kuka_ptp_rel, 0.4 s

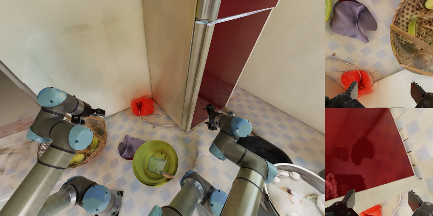R joints 51 -130 133 -130 -53 -128, 438 -287 360, 75 16 -64, -63 -13 -77, 88. L joints 73 -126 112 -103 -81 -16, 375 380 421, 48 3 -88, -4 100 1, 88. Camera -86 -47 967, 69 5 -72, 4 -100 -2

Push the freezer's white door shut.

END
